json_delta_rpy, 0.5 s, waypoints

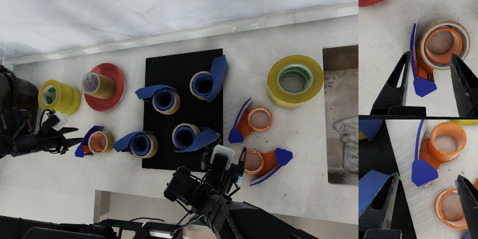R 267 -140 123, 72 -27 -64, -35 -94 -1, 65. L 324 389 132, 21 -19 -96, -69 -72 0, 42. Camera 277 -211 719, 12 34 -93, -3 -94 -34

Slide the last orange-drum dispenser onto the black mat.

{"right": {"position": {"x": -0.1, "y": 0.1, "z": 0.1}, "grip": 0.65}, "left": {"position": {"x": -59.2, "y": -34.0, "z": -53.5}, "rotation": {"roll": 1.3, "pitch": 2.4, "yaw": 3.6}}}
